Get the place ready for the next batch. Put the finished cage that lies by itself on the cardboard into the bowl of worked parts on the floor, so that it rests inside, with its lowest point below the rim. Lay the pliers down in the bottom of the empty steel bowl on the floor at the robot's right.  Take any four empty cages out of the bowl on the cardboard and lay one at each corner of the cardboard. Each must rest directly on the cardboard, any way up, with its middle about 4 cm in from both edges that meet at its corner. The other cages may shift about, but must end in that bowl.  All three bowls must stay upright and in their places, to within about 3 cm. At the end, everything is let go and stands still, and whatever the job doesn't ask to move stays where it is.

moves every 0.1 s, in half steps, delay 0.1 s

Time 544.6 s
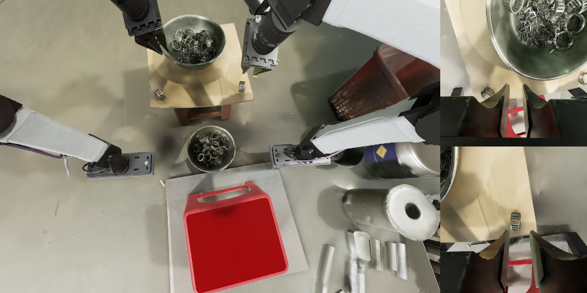C575 R526595336492589546599512495027 L467593346522592533595472514018

R624464554495460487500 L623534557485486472500
R624462550495452487500 L604528542486488478500
R617458546498448488500 L567512519492492484500
R611462547500446487500 L543502504493494488500
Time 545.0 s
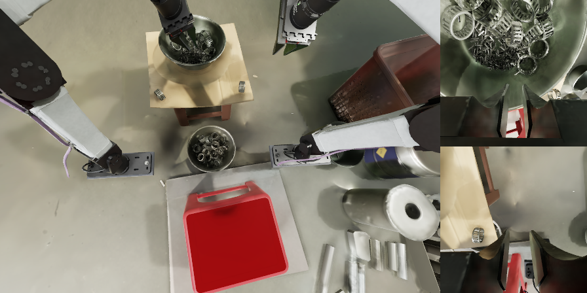C575 R549589348495589546600505503027 L482599355529591529591464521018

R589476539499448489500 L524500494495496491500
R569486531497452490500 L521500493496498493500
R533494512495460496500 L520500494
R507496501496470500500 L517502493
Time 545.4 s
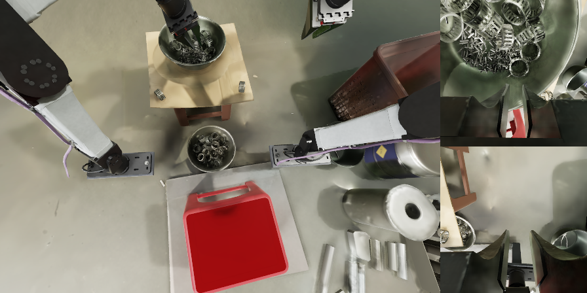C575 R564586356494589545598498518027 L484598355531591528590463523018

R492498493497478504500 L515502494
R490498494497484504500 L512502496
R491498496497488504500 L505504497
R491498496498490505500 L502504499
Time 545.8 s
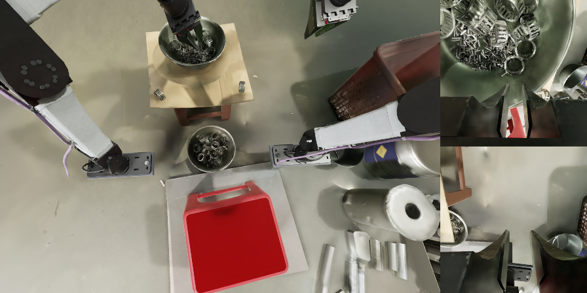C575 R564586355492589544597497524027 L486598355533590528589461523018

R494498497498494505500 L500506500
R496498497 L500506500
L499506498
L499504498
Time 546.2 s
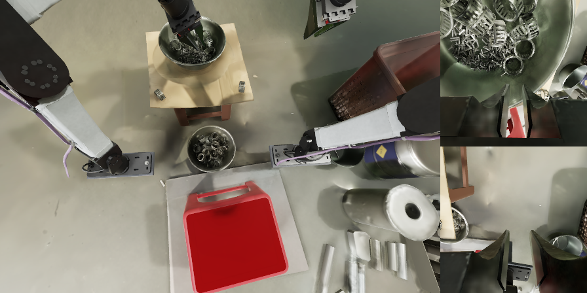C575 R563586355488589543596499527027 L486598355533590528589461523018

hold
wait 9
L502516499498500508500
L507532496494500514500
L506540499492500515500
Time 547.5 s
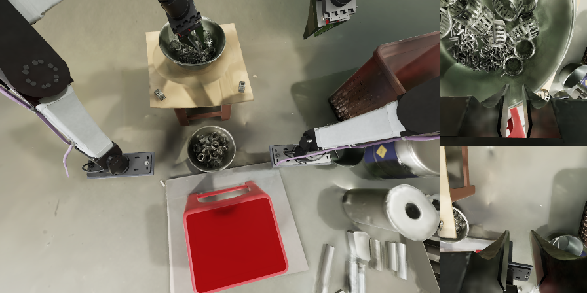C575 R563586355488589543596500527027 L487600354532591526590462523018

L499536503491498514500
L491524505494496510500
L488516507496496509500
L487516505496496509500
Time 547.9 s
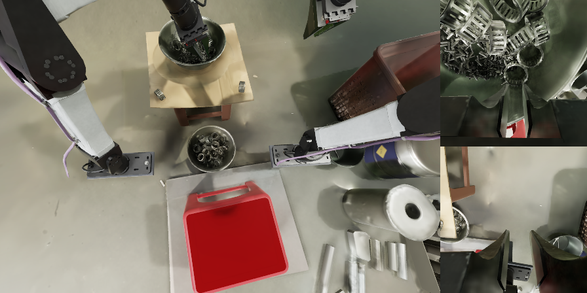C575 R563586355488589543596500527027 L489607354528594521592467523018

L488520504494496510500
L488522504494496510500
L488524502494496510500
L487530500492496511500
